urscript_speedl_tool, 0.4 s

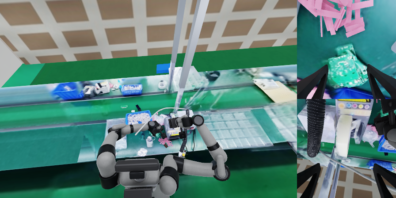R 194 848 465, 5 86 51, -98 13 -13, 89. L 42 1133 502, -6 100 -3, -78 -6 -63, 67. Camera 1160, -2 78 63, 100 3 0

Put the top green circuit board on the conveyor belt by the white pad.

speedl(in_tool([0.000, 0.000, 0.000, 0.00, 0.00, 0.00]), a=5) # right
rq_move(2) # right
speedl(in_tool([-0.015, -0.006, -0.007, 0.08, -0.01, -0.14]), a=5) # left
rq_move(61) # left
